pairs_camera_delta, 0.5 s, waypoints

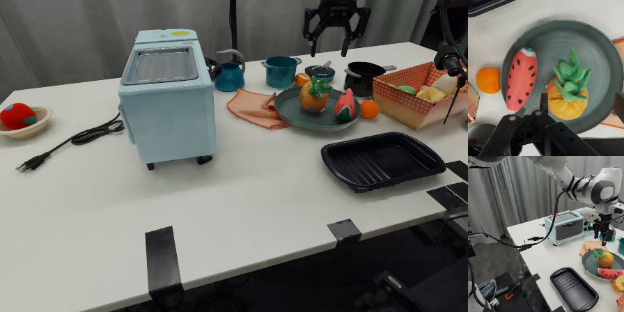R 232 -251 618, 4 77 64, -100 -2 8, 70. Camera 401, -3 -77 -64

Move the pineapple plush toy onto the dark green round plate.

done
